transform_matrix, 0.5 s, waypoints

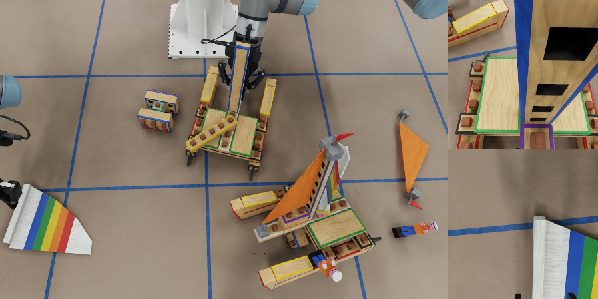R 655 -510 91, 25 -8 -96, 11 99 -5, 49. L 363 87 112, 48 -14 -87, -28 -96 0, 32. Camera 851 -9 816, -41 6 -91, 5 100 5
right matrix: -0.961 0.114 0.252 0.655 0.096 0.992 -0.081 -0.510 -0.259 -0.054 -0.964 0.091; gripper: 0.049
left matrix: 0.833 -0.276 0.479 0.363 -0.238 -0.961 -0.139 0.087 0.499 0.002 -0.867 0.112; gripper: 0.032

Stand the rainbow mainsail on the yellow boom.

right matrix: -0.961 0.115 0.252 0.655 0.097 0.992 -0.083 -0.511 -0.259 -0.055 -0.964 0.092
left matrix: 0.835 -0.276 0.476 0.362 -0.240 -0.961 -0.137 0.088 0.495 0.000 -0.869 0.104; gripper: 0.000
